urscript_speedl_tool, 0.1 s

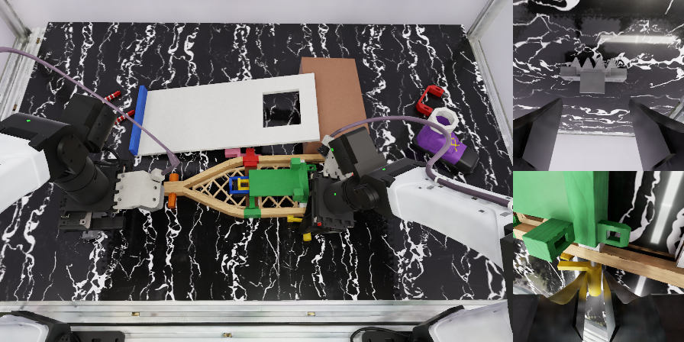R 111 706 235, -42 89 15, 91 42 3, 15. L -288 642 248, 2 100 3, 2 3 -100, 70. Camera 724, 1 89 45, 100 -1 0

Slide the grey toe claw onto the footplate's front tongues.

speedl(in_tool([0.034, -0.004, -0.002, 0.18, 0.12, 0.02]), a=5) # right
rq_move(229) # right
speedl(in_tool([0.000, 0.000, 0.000, 0.00, 0.00, 0.00]), a=5) # left
rq_move(48) # left
